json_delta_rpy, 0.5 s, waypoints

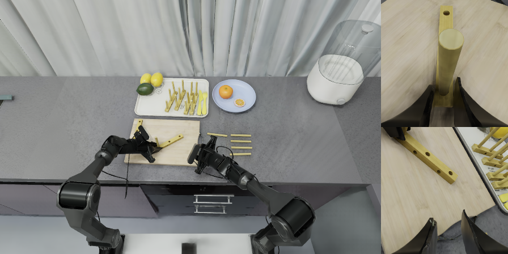R 331 -44 78, 68 47 -57, 74 -43 52, 24. L 363 133 34, 37 -60 -71, -86 -52 -1, 18. Camera -137 -38 942, 56 2 -83, 0 -100 -3

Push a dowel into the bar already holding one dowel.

{"right": {"position": {"x": -12.3, "y": -105.6, "z": -16.5}, "rotation": {"roll": -31.8, "pitch": 19.2, "yaw": 2.4}}, "left": {"position": {"x": -1.7, "y": -1.1, "z": -1.9}, "rotation": {"roll": 0.3, "pitch": 0.2, "yaw": -0.6}, "grip": 0.00}}
